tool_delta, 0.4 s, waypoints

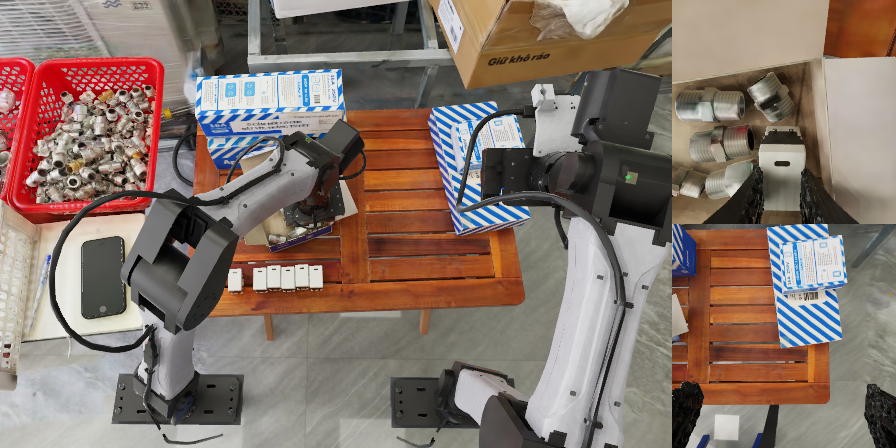R 247 584 288, -1 88 47, 100 1 1, 94. L -34 861 340, -2 100 7, 98 1 18, 22. Camera 900, 1 94 35, 100 -1 0

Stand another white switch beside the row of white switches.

R500500500 L475502394499501505495
